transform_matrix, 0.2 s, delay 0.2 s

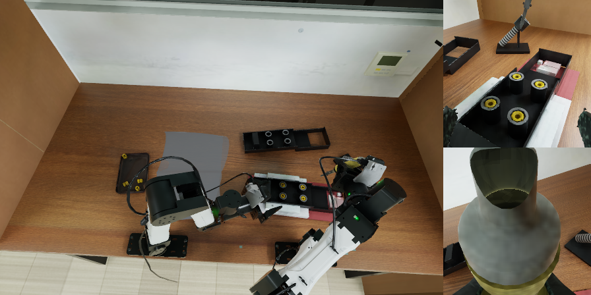R 222 -330 260, 94 -6 -33, -16 -95 -26, 26. L 166 -129 126, 41 -90 -14, -91 -42 0, 94. Camera -145 38 925, 52 1 -85, 5 -100 2
right matrix: 0.299 -0.155 0.942 0.222 -0.301 -0.952 -0.062 -0.330 0.906 -0.265 -0.331 0.260; gripper: 0.026
left matrix: 0.060 -0.909 0.413 0.166 -0.125 -0.417 -0.900 -0.129 0.990 0.003 -0.138 0.126; gripper: 0.094

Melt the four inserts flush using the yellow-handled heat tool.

right matrix: 0.044 -0.526 0.849 0.225 -0.642 -0.666 -0.379 -0.432 0.765 -0.529 -0.367 0.256; gripper: 0.000
left matrix: 0.061 -0.908 0.415 0.166 -0.125 -0.419 -0.899 -0.129 0.990 0.003 -0.139 0.126
